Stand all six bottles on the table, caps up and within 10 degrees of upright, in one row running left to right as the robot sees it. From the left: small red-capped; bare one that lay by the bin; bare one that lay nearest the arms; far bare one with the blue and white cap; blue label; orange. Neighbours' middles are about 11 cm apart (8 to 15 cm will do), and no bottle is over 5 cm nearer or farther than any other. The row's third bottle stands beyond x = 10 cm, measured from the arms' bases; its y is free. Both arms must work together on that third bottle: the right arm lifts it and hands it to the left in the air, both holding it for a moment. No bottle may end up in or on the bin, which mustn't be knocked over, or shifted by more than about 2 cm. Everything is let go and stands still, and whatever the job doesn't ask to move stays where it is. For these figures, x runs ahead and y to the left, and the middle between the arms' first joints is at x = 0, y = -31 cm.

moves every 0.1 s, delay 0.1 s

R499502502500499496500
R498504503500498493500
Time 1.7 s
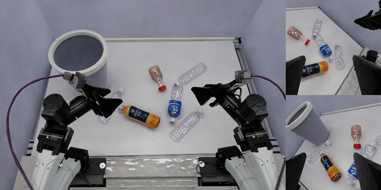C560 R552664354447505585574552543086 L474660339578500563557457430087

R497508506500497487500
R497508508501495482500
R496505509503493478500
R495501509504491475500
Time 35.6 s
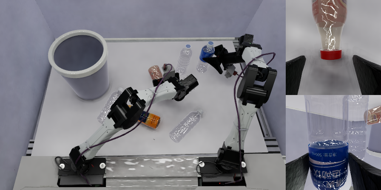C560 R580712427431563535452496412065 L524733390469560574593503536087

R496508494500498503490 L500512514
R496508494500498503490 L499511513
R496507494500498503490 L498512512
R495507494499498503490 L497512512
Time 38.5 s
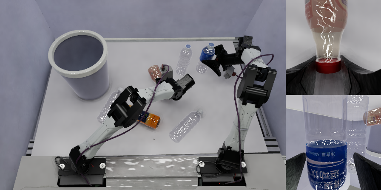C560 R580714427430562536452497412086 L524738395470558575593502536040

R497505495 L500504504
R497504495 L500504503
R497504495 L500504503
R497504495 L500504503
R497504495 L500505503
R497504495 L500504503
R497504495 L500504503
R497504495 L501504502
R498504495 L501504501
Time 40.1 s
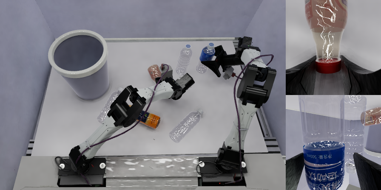C560 R580715426429561535454497411086 L523738396470558576593502536040

R523487485 L502492499
R531480481 L502479497
R534473479 L502467495
R525472484 L502466495
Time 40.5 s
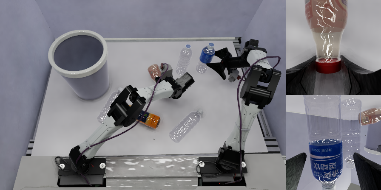C560 R587714422429562534453494412086 L523738396470559575593502536040

R514471482501497496500 L499460493497504504490
R503470479500494493500 L495457489495508509490
R496467476499493489500 L491453488492512515490
R494463473499492484500 L489449488491515517490
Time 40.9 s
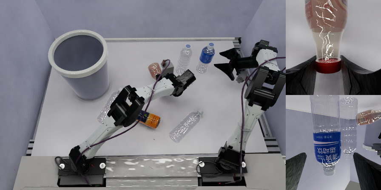C560 R594710418429562533454494411086 L523733395469561573594509532040

R492463469499492481500 L487446491491517518490
R490463467499491479500 L485448492490518519490
R486467465498490479500 L482447495490518519490
R482474464496489479500 L481444499490518517490
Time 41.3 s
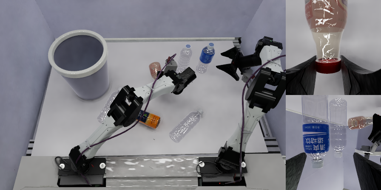C560 R593704411435571527459497409086 L519728393468564570594530515040

R477482462494489479500 L480446502491518517490
R475488460493488479500 L478447503490519517490
R474493457492488479500 L479448505490519517490
R474495456492488479500 L479448506491520516490
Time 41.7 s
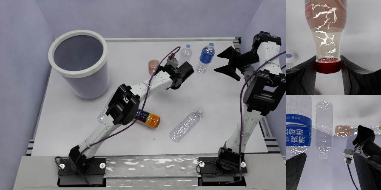C560 R585699401446582516471499404086 L512723395466567566586551493040

R475498455492487479500 L479450508491520516490
R475499455493486479500 L477455508490520516490
R476501455494486479500 L476457509490520517490
R476503455494485479500 L477456510490520516490
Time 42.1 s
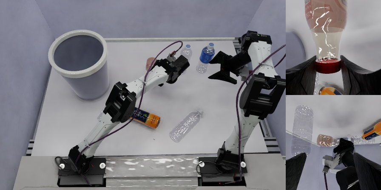C560 R577700391456589505482497402086 L506719398465569563575561474040

R477504455495485479500 L478456512491521516490
R478504456496485480500 L479457512491521515490
R480505455497485480500 L478459513491521515490
R482505456499485480500 L478459514491521515490
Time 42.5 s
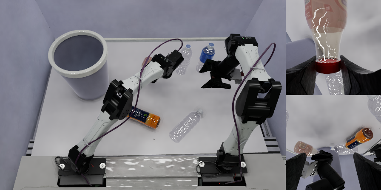C560 R567703379468595494498493400086 L498716403463572559556568453040

R483505458500484480500 L478458514491521515490
R484506460502484481500 L478458515491521514490
R486506463503484481500 L479458515491521514490
R488508464504485482500 L480459515491521514490
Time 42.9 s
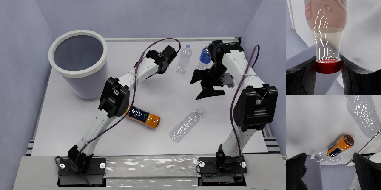C560 R558705366483597486516489402086 L490715408461573556534568435040

R489507467506486483500 L480460515491521514490
R490508468508486484500 L481463514490522515490
R491507470509486485500 L481466514490522515490
R492507473510486486500 L482467514490522515490
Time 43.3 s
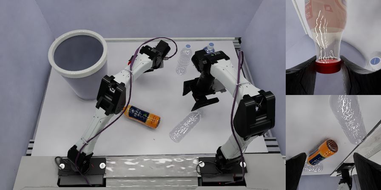C560 R551709353496599485533487406086 L483712414460574553511562422040

R494507475510487487500 L483468514490522515490
R495508476510487488500 L484469513490521515490
R496507478511488490500 L486469512490521516490
R496507479512488491500 L487470512490521516490
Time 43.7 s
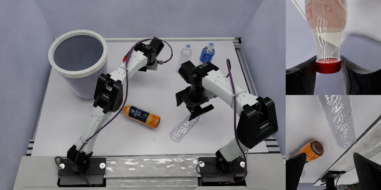C560 R546712343506599488547487413086 L476710419457575551487550415040

R497506481512489492500 L488474511489521516490
R498505484512490493500 L488478509488521517490
R501502493511494494500 L492480505491516513490
R502502496511495495500 L493482503492515512490
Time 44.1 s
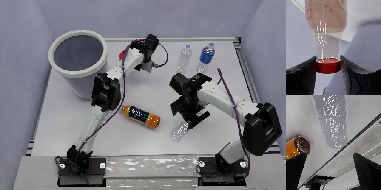C560 R543715334510599494559489420086 L472708424455574550464536414040

R503501497510495495500 L495483502492514512490
R503502495510495495500 L495483501493513511490
R503501496509495496500 L494484500493512512490
R504500498509497496500 L494485499492511512490
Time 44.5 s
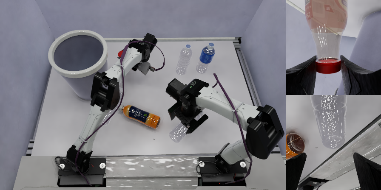C560 R541717330512599498565491424086 L470707426454574549449523417040

R504499500509497496500 L494485498492511512490
R504499501509498496500 L495485497494509511490
R504499501509498497500 L495486497493510513490
R505499501509498497500 L495487496491511515490
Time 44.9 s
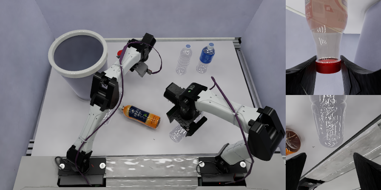C560 R541718328512599500568492427086 L470707426453574548440512421040

R505499502509498497500 L494488494492510514490
R505498503508499497500 L494489494493508513490
R506498505508500497500 L495488495496505510490
R507497506508501497500 L496487495498503507490
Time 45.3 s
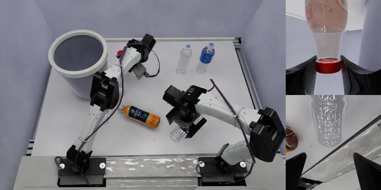C560 R540718327512599501569493428086 L470708426451574546433502426040

R507497506507501497500 L496487495499501506490
R507497507507501497500 L496487495500501504490
R507497507507500497500 L496487495500500504490
R506497506507500497500 L497487496501500504490
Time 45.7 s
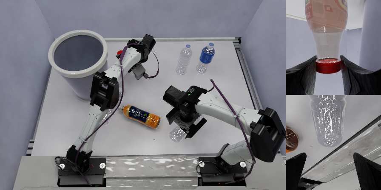C560 R540718327512599502569493428086 L469708426450573546432499427040

R507497506507500497500 L497487496501500503490
R507497506507501496500 L497487496501500503490
R507497506507501496500 L497487496501500503490
R507497506507501496500 L497487496501500503490
R507497506507500497500 L497487496501500503490
R507497506507500497500 L497487496501500503490
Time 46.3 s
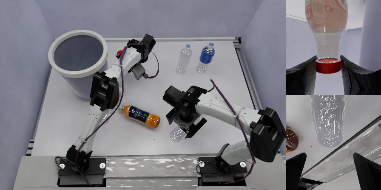C560 R540718327512599502569493428086 L469708426449573546431498427040

R506497506506500497500 L498488496
R506498505505500497500 L499489497
R506498505505500497500 L500489497
R506498505505500497500 L501490497
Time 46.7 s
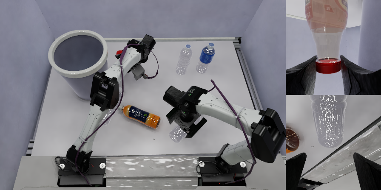C560 R540718327512599503569494428086 L468707426447572545432496427040

R506498505505500497500 L501490497
R505498504505500497500 L501490497
R505498504505500497500 L501490497
R505498504504500498500 L501490497
R505498503504501498500 L501490497
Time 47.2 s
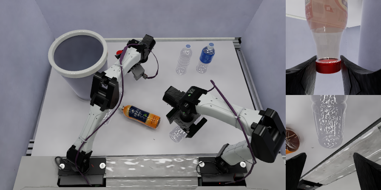C560 R541718328513599505569494428086 L468707426447572545432496427040

R504498503503501498500 L501490497
R504498503503501498500 L501490498
R504498503503500498500 L501489498
R504498503503500498500 L501490498
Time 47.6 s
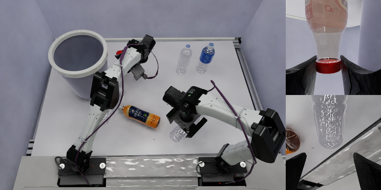C560 R541718328513599505569495428086 L468707426447572545432496427040

R504508502503500498500 L502494497
R504517502503500498500 L503498496
R504531502503499499500 L505501496
R502539505503499499500 L507497498504500498490
R500533507504499500500 L508493500505500496490
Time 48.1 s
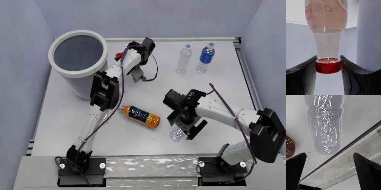C560 R543724327515599505569493428086 L467711424445572543432491427040

R498533510504499500500 L507496500505500496490
R498534511504499501500 L506498500504500496490
R499533511504499500500 L506499500504500496490
R500529510504499500500 L507499500503500496490
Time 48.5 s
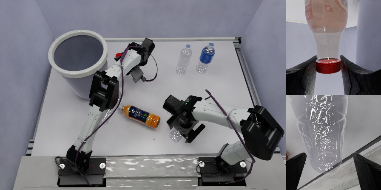C560 R543736326515599504569493428086 L467711424445570544432493427040

R498517511504499501500 L507499500502500496540
R499510510504499501500 L507499500502500496540
R501505509503500500462 L507499500502500496540
R503504506502500499462 L507499500502500496511
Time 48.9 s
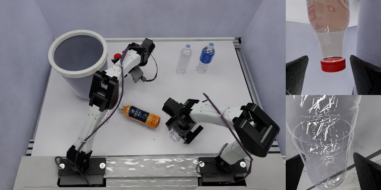C560 R542739328513599506570495428081 L467711424444570545432493427078

R505504505502500498473 L507499500502500496507
R505504504502500497485 L507499500502500496500
R505504504501500497485 L507499500501500496500
R505504503501500497485 L507499499501500496500
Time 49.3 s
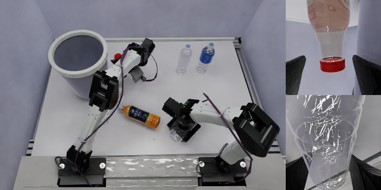C560 R542739328512599507569496428064 L467711425445570545432494427086

R505503504501500497490 L506499499501500496500
R505504504501500497490 L505499499501500497500
R505504504 L504498499
R505504504 L507496496
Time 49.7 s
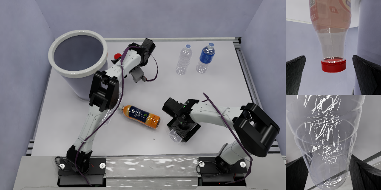C560 R542739328512599507569496428064 L468711425445571545432494427086

R505503504 L510493493
R505494503501500497490 L517488487
R504485503 L521483481
R504473503 L526475474
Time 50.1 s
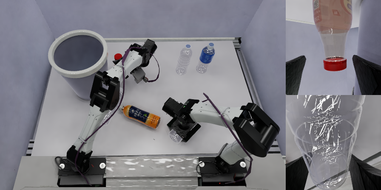C560 R542739328513599506569496428064 L471711423446571546432495427086

R504460504 L529469470
R502462505503500499490 L520473475
R502461507505499501490 L517477474500496493500
R503464507505498501490 L513483473499492487500
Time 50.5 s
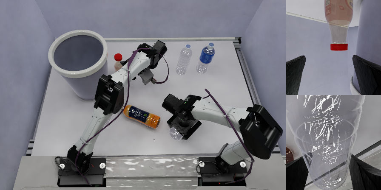C560 R541731329512599507569497428064 L482704416450571549430499429086

R499464511508496503490 L514482470497490480500
R495462517511494506490 L515480469497489475500
R491465521514493508490 L515484466494489473500
R489468524516492509490 L516485463492489472500
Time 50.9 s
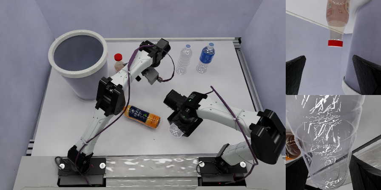C560 R540724331507599513572504430064 L484701411457579544437509423086

R485471529519491510490 L515481465491489471500
R481472534522490512490 L514479467491489470500
R477472539525489513490 L512479467490489470500
R475473541526489513490 L511481467489489471500
